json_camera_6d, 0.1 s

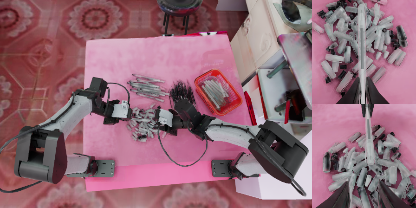R 4 87 818, -81 12 58, 10 -94 33, 36. L -134 62 821, 60 35 72, -11 93 -36, 8. Camera 862, 1 -33 -94
{"right": {"position": [0.004, 0.087, 0.818], "rotation": [-0.580, -0.330, -0.745, 0.103, -0.937, 0.335], "gripper": 0.036}, "left": {"position": [-0.134, 0.062, 0.821], "rotation": [0.791, -0.140, -0.596, -0.106, 0.928, -0.358], "gripper": 0.008}}

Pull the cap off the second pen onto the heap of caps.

{"right": {"position": [-0.014, 0.083, 0.818], "rotation": [-0.577, -0.340, -0.743, 0.131, -0.936, 0.327], "gripper": 0.036}, "left": {"position": [-0.140, 0.066, 0.814], "rotation": [0.802, -0.103, -0.588, -0.128, 0.932, -0.338], "gripper": 0.000}}
